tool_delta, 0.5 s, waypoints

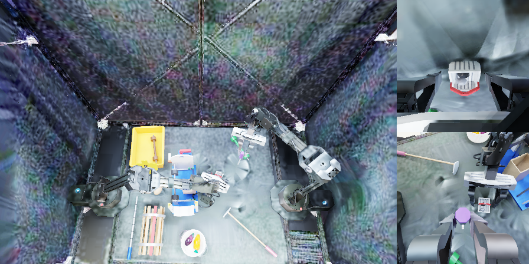R 194 995 380, -22 79 -57, -92 2 38, 16. L 99 1222 334, 22 88 42, -89 0 46, 64. Camera 1236, -1 89 45, 100 1 0

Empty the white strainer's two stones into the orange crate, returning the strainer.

R500500500500500500484 L496504502500500500487
